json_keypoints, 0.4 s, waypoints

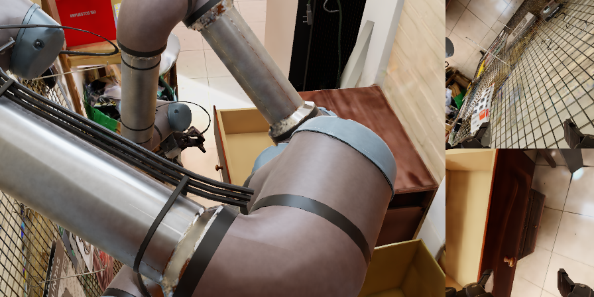R 438 -399 4, -21 -47 -86, 42 75 -51, 79. L 381 147 605, 48 0 -88, 0 100 0, 88. Camera -328 329 1075, 47 -54 -70, -75 -66 0
{"right": {"points": [463.4, -343.3, 106.7, 417.0, -436.1, 28.9, 458.2, -362.2, -21.5]}, "left": {"points": [323.7, 147.7, 710.4, 380.8, 201.2, 604.7, 381.1, 93.6, 605.2]}}

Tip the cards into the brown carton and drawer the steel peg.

{"right": {"points": [434.9, -248.7, 242.1, 433.6, -332.5, 146.2, 445.7, -253.9, 115.3]}}
